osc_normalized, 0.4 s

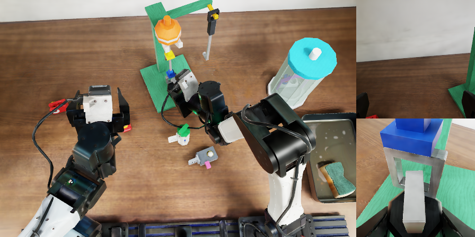R 425 5 59, 70 59 -40, 64 -76 1, 44. L 309 183 273, 97 13 -19, 10 -98 -16, 87. Camera -1 5 890, 36 0 -93, -4 -100 -1

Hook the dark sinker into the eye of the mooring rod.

[0.036, 0.027, 0.003, 0.000, 0.000, 0.000, 1.00, 0.000, 0.000, 0.000, 0.000, 0.000, 0.000, -0.86]
